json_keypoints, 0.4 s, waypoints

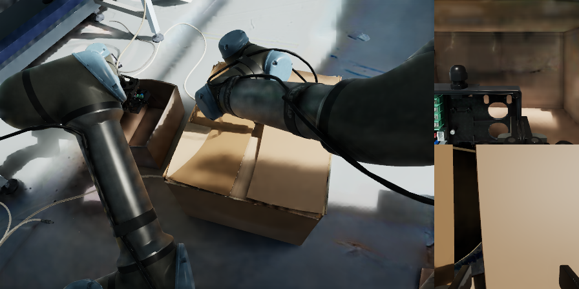R 551 -66 411, -9 -37 -93, -22 -90 38, 87. L 750 509 245, -1 -1 -100, -97 23 0, 4. Camera 8 9 1158, 52 10 -85, 5 -99 -9
{"right": {"points": [562.1, -22.2, 522.3, 563.1, -18.2, 390.9, 539.1, -114.5, 431.6]}, "left": {"points": [750.5, 509.7, 364.5, 738.0, 511.8, 244.6, 761.4, 506.3, 244.5]}}

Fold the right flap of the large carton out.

{"right": {"points": [559.2, -36.7, 485.1, 560.1, -32.9, 353.7, 536.0, -129.1, 394.5]}, "left": {"points": [750.5, 509.7, 248.8, 740.0, 511.4, 128.8, 759.9, 506.7, 128.8]}}
